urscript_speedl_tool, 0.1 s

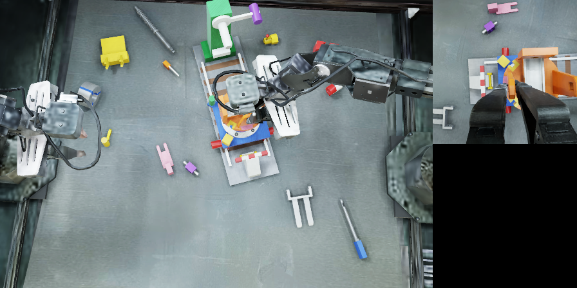R 68 778 250, -49 86 -12, -24 0 97, 7. L -238 727 184, 50 87 -2, 3 1 100, 25. Camera 948, 1 97 25, 100 -1 0

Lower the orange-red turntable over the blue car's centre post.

speedl(in_tool([-0.002, -0.004, -0.001, 0.00, 0.00, 0.00]), a=5) # right
rq_move(255) # right
speedl(in_tool([0.000, 0.000, 0.000, 0.00, 0.00, 0.00]), a=5) # left
rq_move(160) # left
